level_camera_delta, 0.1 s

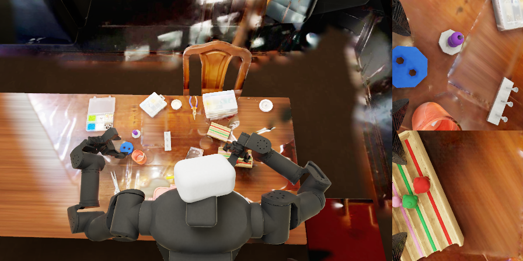R 204 1314 336, 0 100 0, -86 0 51, 92. L -408 1291 389, 43 87 26, 52 0 -86, 88. Camera 1345, -1 94 35, 100 1 0

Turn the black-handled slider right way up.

R501497501500500500500 L500500500500500500501
